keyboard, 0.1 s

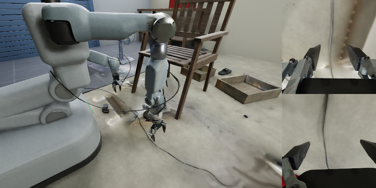R 121 695 552, 18 97 -14, 72 -3 69, 101. L -234 687 1106, 2 100 1, -72 2 -69, 51. Camera 783, 0 54 84, 100 0 0

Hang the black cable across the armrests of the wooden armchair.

R> s2 q1 L> a1 f1 w1 e1 j1 x1
